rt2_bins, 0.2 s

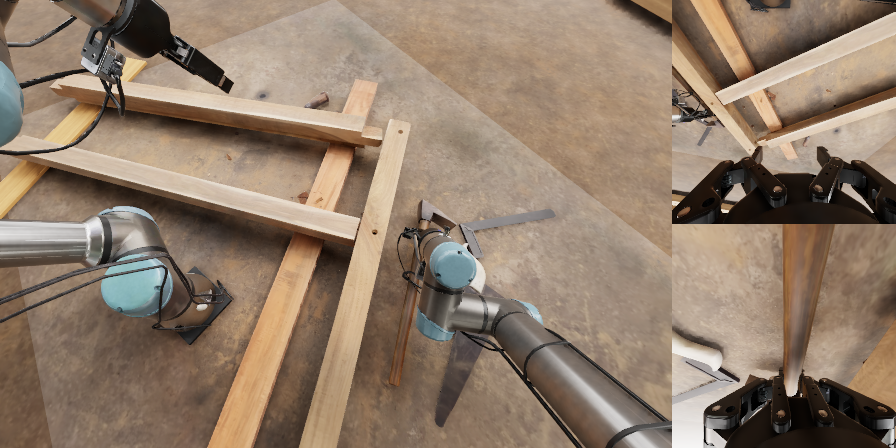R 556 25 48, 54 25 -81, -35 93 5, 24. L 370 486 436, 50 -2 -87, 0 100 -3, 88. Camera 153 30 761, 34 27 -90, 62 -79 0

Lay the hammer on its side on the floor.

0 128 128 125 127 126 127 255 128 128 128 128 128 128 0
